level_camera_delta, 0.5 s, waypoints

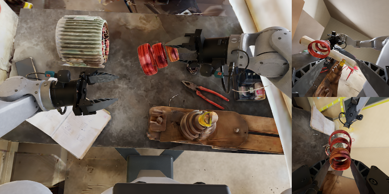R 69 583 285, -91 37 21, -32 -92 23, 43. L -80 574 168, 99 -5 10, 7 -50 -87, 82. Camera 904, 0 97 25, 100 0 0

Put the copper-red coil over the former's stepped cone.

R516480491549468484496 L500500500500500500501
